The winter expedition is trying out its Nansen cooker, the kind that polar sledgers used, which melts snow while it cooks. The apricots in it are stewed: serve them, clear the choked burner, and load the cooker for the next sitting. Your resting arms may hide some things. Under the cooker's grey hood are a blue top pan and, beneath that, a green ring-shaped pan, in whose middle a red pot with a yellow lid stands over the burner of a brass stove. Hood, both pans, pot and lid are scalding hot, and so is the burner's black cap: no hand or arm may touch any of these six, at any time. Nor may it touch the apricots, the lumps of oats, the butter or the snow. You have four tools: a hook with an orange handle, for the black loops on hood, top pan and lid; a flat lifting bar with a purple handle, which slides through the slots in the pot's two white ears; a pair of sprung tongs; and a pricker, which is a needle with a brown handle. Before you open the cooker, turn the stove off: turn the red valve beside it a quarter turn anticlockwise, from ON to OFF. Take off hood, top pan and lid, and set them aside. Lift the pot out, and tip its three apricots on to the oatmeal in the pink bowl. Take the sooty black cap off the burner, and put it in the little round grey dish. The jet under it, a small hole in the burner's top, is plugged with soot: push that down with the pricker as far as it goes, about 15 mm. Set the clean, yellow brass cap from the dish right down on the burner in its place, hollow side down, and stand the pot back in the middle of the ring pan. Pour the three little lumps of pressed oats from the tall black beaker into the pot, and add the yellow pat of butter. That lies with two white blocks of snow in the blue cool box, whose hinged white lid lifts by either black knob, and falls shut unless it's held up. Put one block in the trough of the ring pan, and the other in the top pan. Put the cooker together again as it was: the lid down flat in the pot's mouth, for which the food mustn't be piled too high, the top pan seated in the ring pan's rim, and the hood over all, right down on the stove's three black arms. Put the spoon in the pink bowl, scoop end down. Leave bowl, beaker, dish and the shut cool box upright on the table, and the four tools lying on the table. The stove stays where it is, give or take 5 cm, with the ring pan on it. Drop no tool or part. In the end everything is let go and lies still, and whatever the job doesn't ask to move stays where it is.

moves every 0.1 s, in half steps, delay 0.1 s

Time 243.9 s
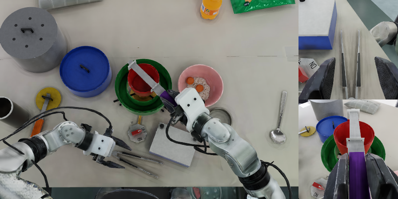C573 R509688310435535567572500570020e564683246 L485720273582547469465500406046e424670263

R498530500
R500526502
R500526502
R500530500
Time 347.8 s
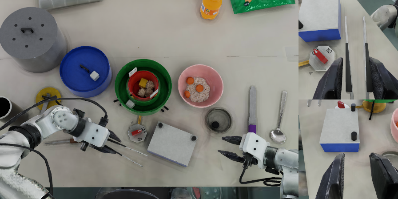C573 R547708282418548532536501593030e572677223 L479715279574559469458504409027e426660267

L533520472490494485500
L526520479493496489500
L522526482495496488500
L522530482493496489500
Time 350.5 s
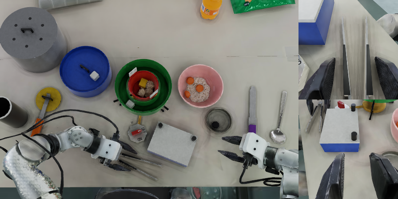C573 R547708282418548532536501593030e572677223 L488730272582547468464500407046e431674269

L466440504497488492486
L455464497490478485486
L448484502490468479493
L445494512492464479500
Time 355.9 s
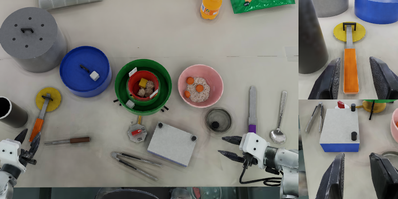C573 R547708282418548532536501593030e572677223 L417721294525536590596500473033e419685215

L481506488496492502500e561578489
L485508490496492500500e565578503
L487508489494494501500e560566512
L491508491494494499500
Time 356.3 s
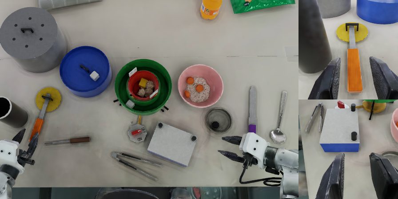C573 R547708282418548532536501593030e572677223 L416721294524536590597502474033e426695213

L495510492496494496500
L502508496500496496500
L502504500
hold
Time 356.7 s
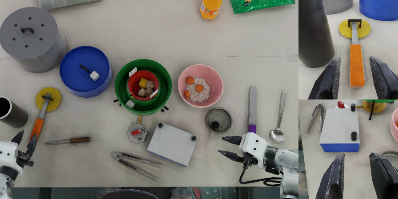C573 R547708282418548532536501593030e572677223 L415722293522538590597501476033e430699214

hold
hold
hold
hold
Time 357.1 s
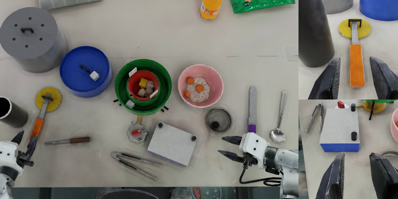C573 R547708282418548532536501593030e572677223 L415722293522538590597501476033e431700214

hold
L505512512
L508522521500500498500
L508526521
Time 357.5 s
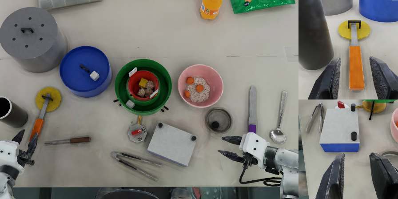C573 R547708282418548532536501593030e572677223 L416722295522537590597501476033e431701215

L506528515
L505526512
L503524512
L503520510
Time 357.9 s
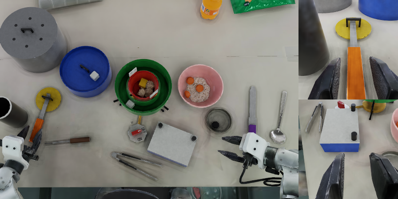C573 R547708282418548532536501593030e572677223 L417726298523537590597500476033e432703218

L503520508
L503520508
L503520508
L503516506
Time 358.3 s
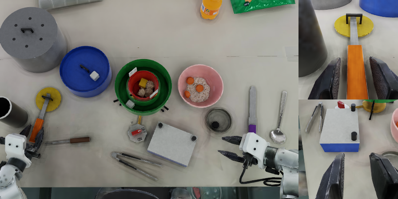C573 R547708282418548532536501593030e572677223 L417729299522537590597500476033e432703220

L502510504
L502506502
L504504502498500498468
L504504502498500498468
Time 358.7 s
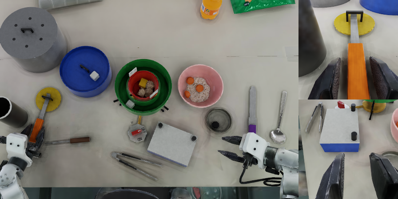C573 R547708282418548532536501593030e572677223 L417730300522538590597500476027e433704221

L504504502498502498481
L502504500498502500481
L502504500500500500481
L500504498
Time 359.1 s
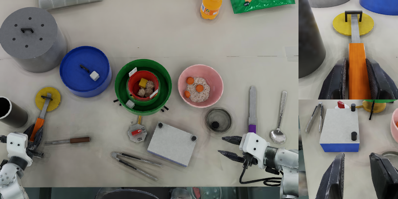C573 R547708282418548532536501593030e572677223 L417730300522538590597500476020e433704222

hold
hold
hold
hold
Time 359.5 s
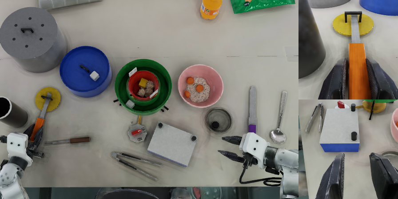C573 R547708282418548532536501593030e572677223 L417730300522537590597500476020e433704222

hold
L500500502
L501496506
L501494508496500500490
L501492510
L501488510
L501486510
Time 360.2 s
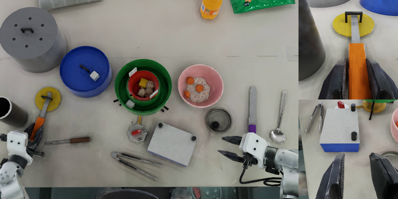C573 R547708282418548532536501593030e572677223 L418730301522539589597499476020e432704222

L501482508
L501478506
L501466506
L501456506
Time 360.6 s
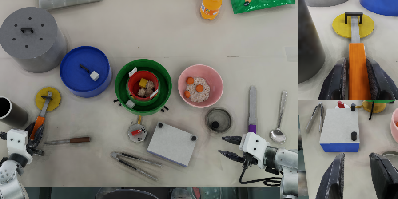C573 R547708282418548532536501593030e572677223 L418729301522541588597499476020e432703222

L499458508506502503490
L499468508508502503490
L497478506508500501490
L497478506508500501490
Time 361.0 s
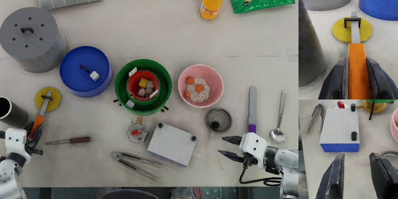C573 R547708282418548532536501593030e572677223 L418727301523542588597498476020e431702221

L499480506506500501490
L499480506506502503490
L499484506506502501490
L498490504
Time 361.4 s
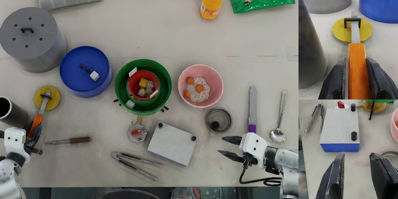C573 R547708282418548532536501593030e572677223 L418725302522541589597499476020e431702221

L498494502
hold
hold
hold
hold
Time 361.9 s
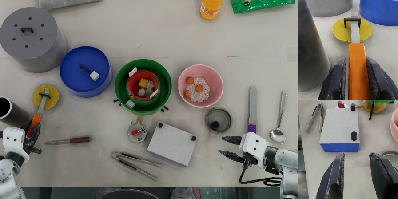C573 R547708282418548532536501593030e572677223 L417724302522539589597500476020e430702221

L500476500
L502452500
L506418499
L510398499500502502490
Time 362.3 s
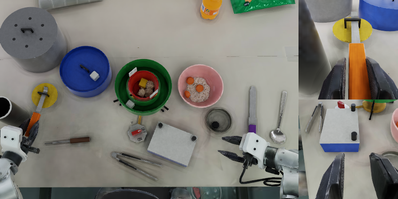C573 R547708282418548532536501593030e572677223 L418719302523539589597500475020e429701221

L532406501500512500490
L555424502500520500490
L567446503498524498490
L573456506498526498490
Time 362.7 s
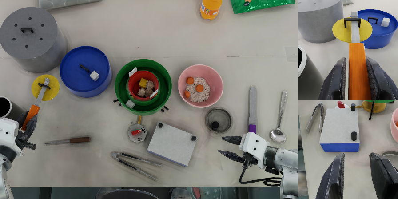C573 R547708282418548532536501593030e572677223 L424703303530538587594501467020e424696222

L557470504498522498490
L557474506498522500490
L563474507498524500490
L559476506498522500490
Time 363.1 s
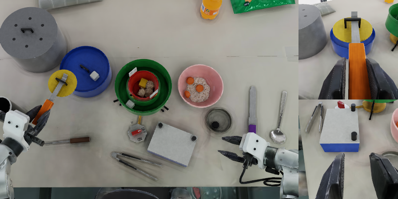C573 R547708282418548532536501593030e572677223 L435695305543538582588502453020e421694226

L561482506496522498490
L565482509496524498490
L559484510498522498490
L561494509496522500490
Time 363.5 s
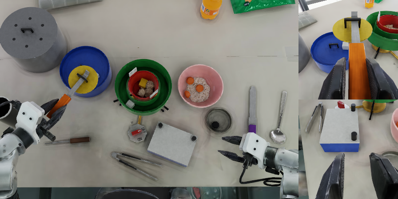C573 R547708282418548532536501593030e572677223 L447690306556537574579502439020e419692233

L568498513496524500490
L562500511496522500490
L560508514496522500490
L564510517496524500490
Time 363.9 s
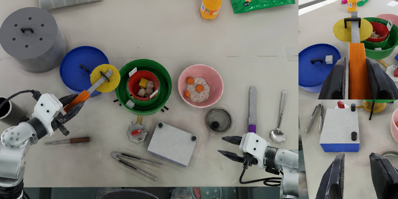C573 R547708282418548532536501593030e572677223 L459688308567537564569502428020e420690241

L562506517498522500490
L552510517496518500490
L544510515496516502490
L538508516498512502490
